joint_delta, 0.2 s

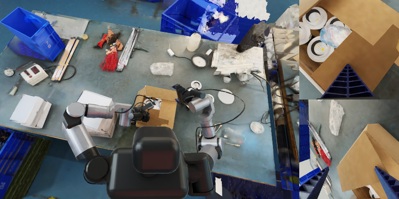R joints -31 -36 -2 -112 -49 84 0, 495 -199 218, 61 29 -74, -67 -31 -67, 96. L joints 89 164 85 -120 54 39 45, 362 -13 149, 29 -50 -81, -86 -50 0, 0. Camera 24 6 1213, 39 -2 -92, -1 -100 2

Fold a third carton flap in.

R523511512488515487500499 L500501498501503501501500
